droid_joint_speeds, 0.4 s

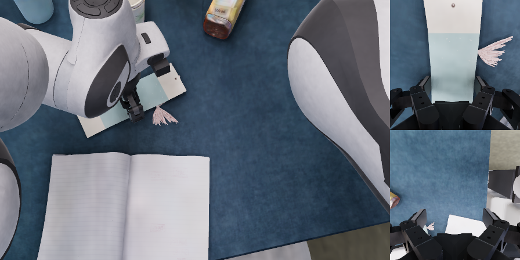R joints -1 -42 1 -152 0 112 46, 334 -248 328, 2 -1 -100, -100 0 -2, 85. L joints -12 30 -10 -124 12 154 -1, 512 32 13, 0 1 -100, -97 -25 0, 65. Camera 109 -18 878, 34 -7 -94, -21 -98 0

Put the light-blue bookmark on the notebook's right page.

[0.01, 0.01, -0.04, -0.04, 0.05, 0.05, -0.03, 0.47, 0.03, -0.17, -0.04, -0.04, -0.06, -0.13, 0.04, 0.41]
